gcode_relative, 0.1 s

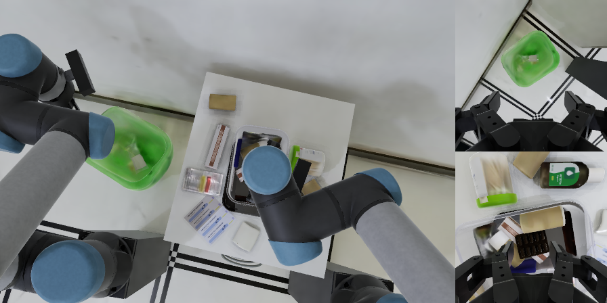R 264 -29 103, 13 -4 -99, -97 20 -13, 47. L 353 427 85, 0 0 -100, -84 -54 0, 85. Camera 125 27 1003, 19 3 -98, 16 -99 0

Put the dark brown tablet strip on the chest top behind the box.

T1 G91 G1 X0.8 Y-0.1 Z-4.2 A0.0 B0.0 C0.0 S69.2
